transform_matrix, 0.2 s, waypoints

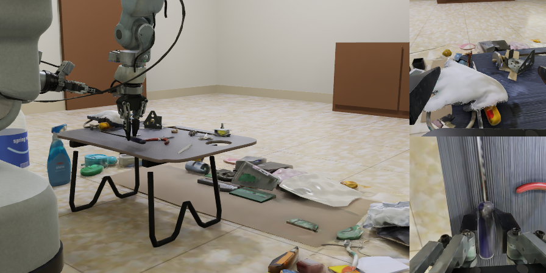R 342 -74 29, 1 8 -100, 100 -5 0, 18. L 428 219 133, 96 -13 -24, -13 -99 0, 101. Camera -505 -1156 295, 72 67 -19, 68 -73 0
right matrix: 0.045 0.999 0.005 0.342 0.996 -0.046 0.083 -0.074 0.083 0.001 -0.997 0.029; gripper: 0.018
left matrix: 0.243 -0.131 0.961 0.428 -0.033 -0.991 -0.127 0.219 0.970 0.000 -0.245 0.133; gripper: 0.101

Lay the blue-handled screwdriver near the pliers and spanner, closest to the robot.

right matrix: 0.035 0.999 0.004 0.338 0.996 -0.035 0.084 -0.074 0.085 0.002 -0.996 0.021; gripper: 0.000
